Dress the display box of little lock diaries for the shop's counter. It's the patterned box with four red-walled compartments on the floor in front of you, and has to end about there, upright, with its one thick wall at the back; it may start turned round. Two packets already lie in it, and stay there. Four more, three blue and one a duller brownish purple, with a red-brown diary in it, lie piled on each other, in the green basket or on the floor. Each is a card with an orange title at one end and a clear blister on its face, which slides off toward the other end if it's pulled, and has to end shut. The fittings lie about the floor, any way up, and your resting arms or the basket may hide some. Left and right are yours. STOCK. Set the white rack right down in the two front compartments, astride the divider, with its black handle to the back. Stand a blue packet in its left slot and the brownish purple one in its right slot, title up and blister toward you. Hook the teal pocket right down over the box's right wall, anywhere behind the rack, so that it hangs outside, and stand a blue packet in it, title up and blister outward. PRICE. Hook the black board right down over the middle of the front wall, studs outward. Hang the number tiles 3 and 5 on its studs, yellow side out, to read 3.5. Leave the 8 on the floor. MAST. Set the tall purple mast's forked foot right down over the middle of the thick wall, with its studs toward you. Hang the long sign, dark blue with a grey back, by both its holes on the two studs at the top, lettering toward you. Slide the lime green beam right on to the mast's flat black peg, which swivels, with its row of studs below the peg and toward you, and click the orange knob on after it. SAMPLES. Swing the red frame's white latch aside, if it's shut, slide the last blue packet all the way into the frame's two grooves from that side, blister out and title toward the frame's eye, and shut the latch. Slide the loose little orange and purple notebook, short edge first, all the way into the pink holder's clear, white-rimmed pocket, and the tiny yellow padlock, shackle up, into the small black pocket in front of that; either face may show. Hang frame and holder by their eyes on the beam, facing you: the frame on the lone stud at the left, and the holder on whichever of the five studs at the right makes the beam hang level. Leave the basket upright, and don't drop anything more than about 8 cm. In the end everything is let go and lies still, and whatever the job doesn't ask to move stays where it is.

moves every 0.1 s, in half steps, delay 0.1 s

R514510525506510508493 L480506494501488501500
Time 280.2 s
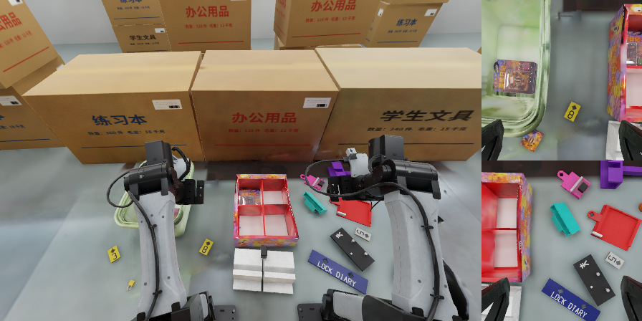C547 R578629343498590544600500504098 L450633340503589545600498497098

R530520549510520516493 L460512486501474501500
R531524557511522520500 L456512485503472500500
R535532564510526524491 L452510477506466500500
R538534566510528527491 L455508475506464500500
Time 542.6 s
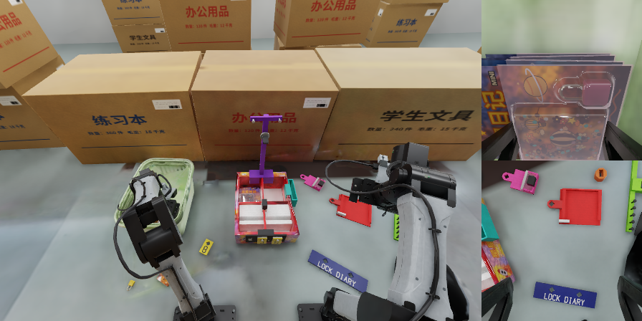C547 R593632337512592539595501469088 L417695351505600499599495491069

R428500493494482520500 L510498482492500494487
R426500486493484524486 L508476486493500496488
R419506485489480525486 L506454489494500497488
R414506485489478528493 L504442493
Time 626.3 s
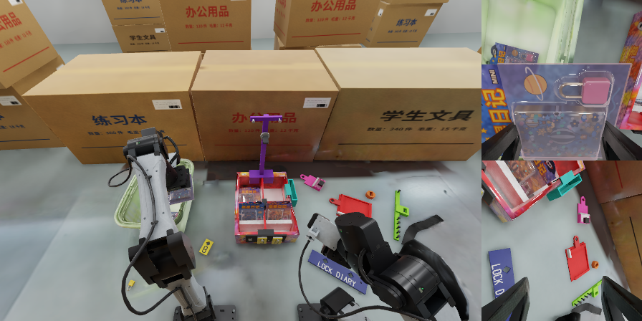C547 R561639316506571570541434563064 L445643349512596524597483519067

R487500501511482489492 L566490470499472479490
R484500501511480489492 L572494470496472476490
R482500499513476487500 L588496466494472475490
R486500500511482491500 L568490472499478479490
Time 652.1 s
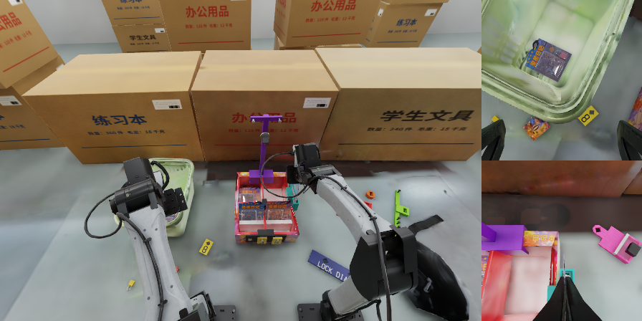C547 R552656384499576565600498504001 L434640330486589543594498535095

R497474517511500503499
R497480511507500501499
R499486507
R499492501
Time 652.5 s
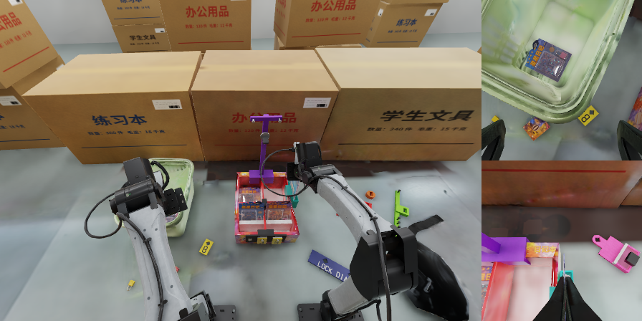C547 R552653387498573569600499504001 L434640330486589543594498535095

hold
R500502497
R500504497
R500504497
R500504497
R500502497
hold
R500504497
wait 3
R501502496
R503504494
R504504493
R507502493500502500499
R507502493
R507502493
R506502492
R506502492
R504502493
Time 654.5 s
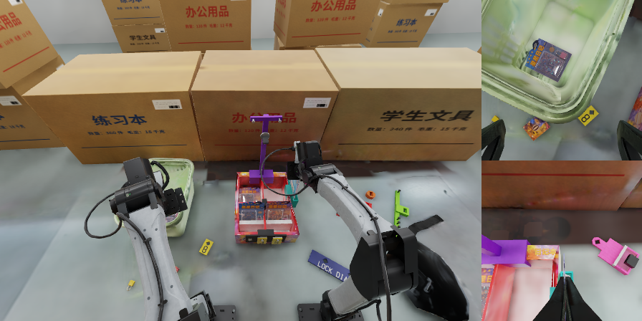C547 R552653386498573568600499503001 L434640330486589543594498535095

R503498494
R503492497
R501492499
R500494500
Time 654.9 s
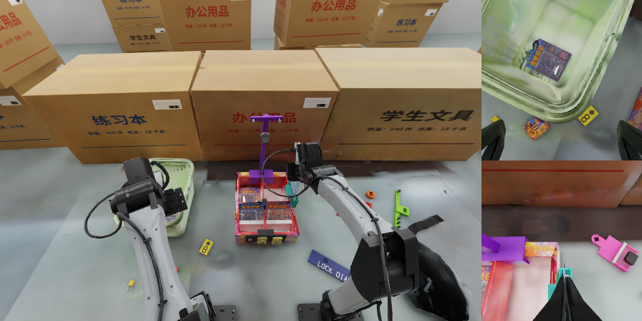C547 R552653385498573568600499503001 L434640330486589543594498535095

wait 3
R497502503
R499502504
R499504504
R497504506
R497506506
R497508506
R496508507
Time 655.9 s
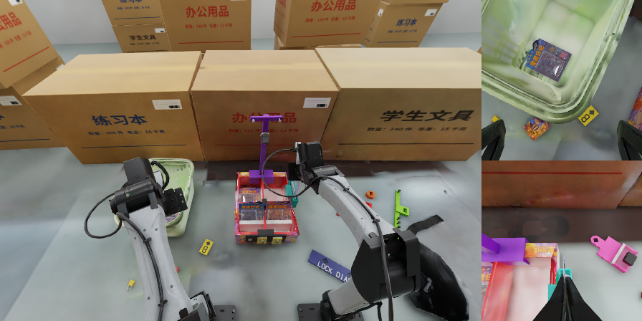C547 R552653385498573569600499503001 L434640330486589543594498535095

R496510507
R496510507
R494512506
R494514506
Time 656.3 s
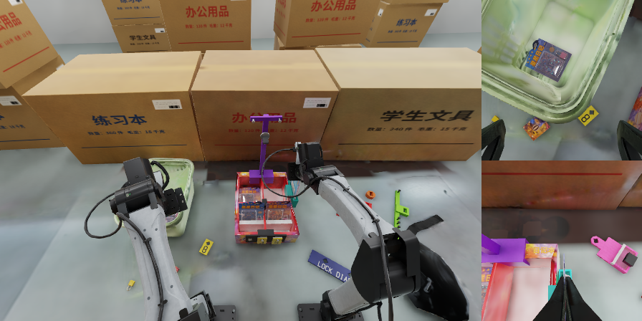C547 R552653386498572569600499503001 L434640330486589543594498535095

R493514504
R494512506
R494512506
R496510504
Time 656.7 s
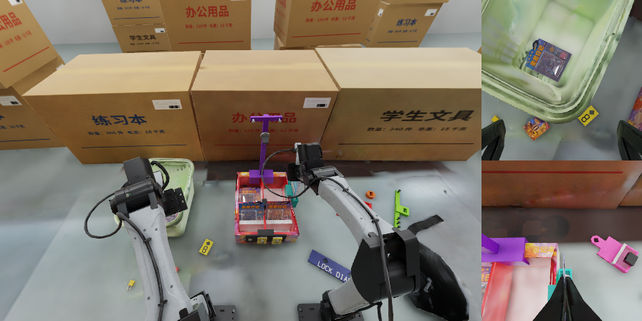C547 R552653386498572569600499503001 L434640330486589543594498535095

R494510506
R496510504
R497508506
R499508504
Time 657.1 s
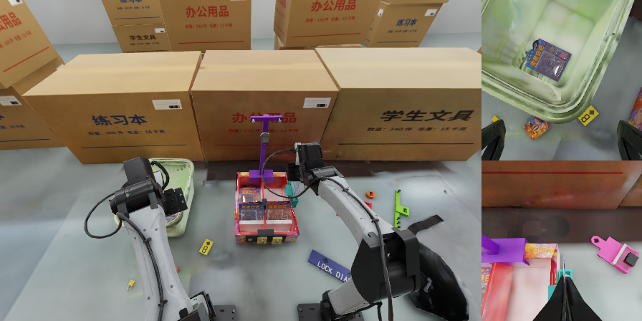C547 R552653386498572569600500503001 L434640330486589543594498535095

R499510504
R500508503
hold
hold
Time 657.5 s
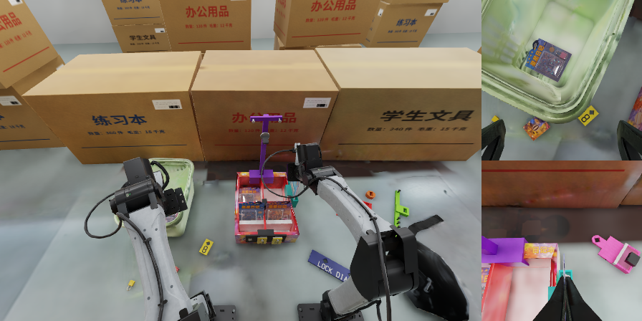C547 R552655386498573569600500503001 L434640330486589543594498535095

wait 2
R499500501
R497502503504498499499
R494504503
R493508504507498499499
R494508500508498500499
